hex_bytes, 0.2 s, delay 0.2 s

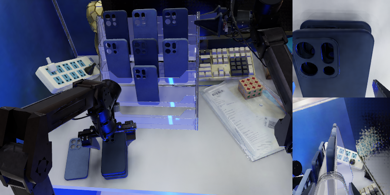R 95 464 694, -99 -5 15, 13 30 94, 41. L -193 718 455, 0 100 0, 100 0 8, 87. Camera 766, -9 74 66, 99 12 0

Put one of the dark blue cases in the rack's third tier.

800800800800800800B567FF7FF80A8037EE80055D
